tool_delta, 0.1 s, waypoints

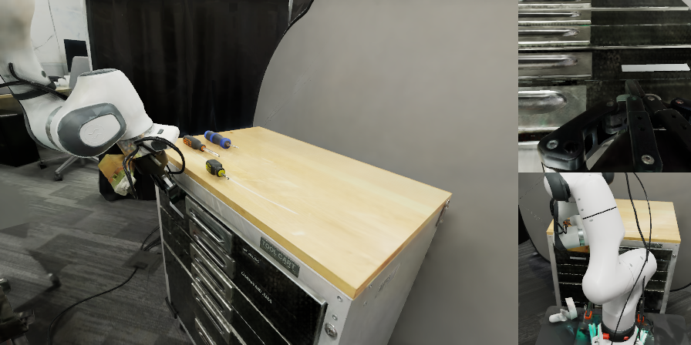R -204 361 599, 28 93 25, -66 0 75, 0. Camera 265, 3 41 91, 100 -7 0

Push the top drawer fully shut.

R470499509501494500501
